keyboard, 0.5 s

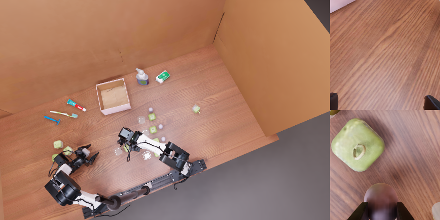R -184 1356 208, -18 98 5, 15 -2 99, 21. L -442 1378 172, 60 41 69, 76 0 -65, 69. Camera 1429, 0 95 30, 100 0 0

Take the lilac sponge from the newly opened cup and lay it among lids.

R> a2 f28 w2 k1 l3 x2
